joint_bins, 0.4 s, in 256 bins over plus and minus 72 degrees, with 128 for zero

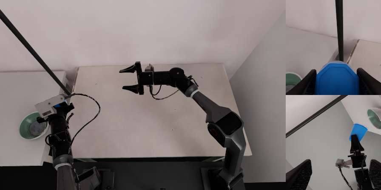R joints 32 119 -104 85 54 26, 371 137 310, 6 99 -13, -53 -8 -84, 73. L joints 28 59 -31 9 0 -9, 297 446 243, 81 44 -39, 46 -89 -4, 54. Camera -24 49 894, 48 1 -88, -1 -100 -2

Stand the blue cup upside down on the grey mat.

128 128 128 128 128 129 201 153 160 99 117 158 138 142
